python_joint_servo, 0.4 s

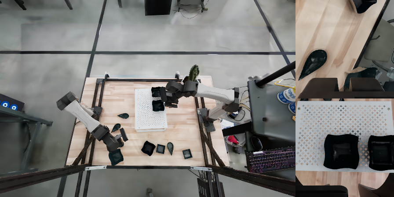R joints -27 92 89 -61 -10 -17, 73 -131 207, -5 46 -89, 100 9 -1, 63. L joints -30 83 54 -35 4 -72, -256 258 108, -34 -28 -90, -79 -44 43, 0. Camera -252 24 1051, 39 0 -92, 2 -100 0
right.servo_j([-0.465, 1.603, 1.552, -1.069, -0.172, -0.305])
right.gripper.move(0.063)
left.servo_j([-0.515, 1.456, 0.949, -0.610, 0.070, -1.263])
left.gripper.move(0.000)

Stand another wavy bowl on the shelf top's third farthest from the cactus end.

right.servo_j([-0.329, 1.438, 1.364, -1.015, -0.105, -0.166])
right.gripper.move(0.066)
left.servo_j([-0.411, 1.505, 1.096, -0.732, 0.041, -1.334])
